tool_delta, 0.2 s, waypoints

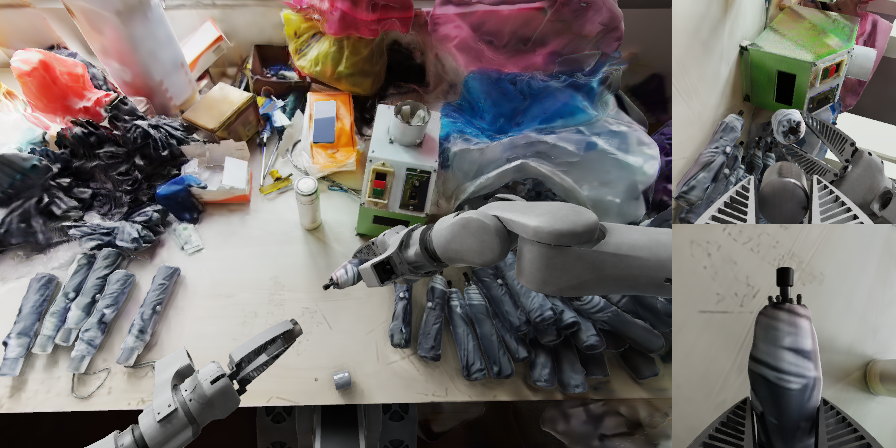R 68 628 240, -37 90 21, -44 -37 82, 45. L -86 591 92, 75 21 62, -1 -94 33, 38. Camera 798, 1 88 48, 100 -1 0

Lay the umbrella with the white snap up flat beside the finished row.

R502499505502503492455 L500500500500500500462
